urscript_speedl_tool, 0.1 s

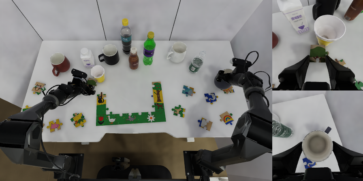R 469 753 397, 13 84 52, 97 0 -25, 88. L -250 810 376, 22 81 54, 93 -1 -36, 49. Camera 850, 0 92 40, 100 0 0

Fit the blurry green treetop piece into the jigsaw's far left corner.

speedl(in_tool([0.092, -0.023, 0.063, 0.10, 0.01, -0.13]), a=5) # right
rq_move(64) # right
speedl(in_tool([-0.008, 0.050, 0.001, 0.15, -0.02, -0.22]), a=5) # left
rq_move(144) # left
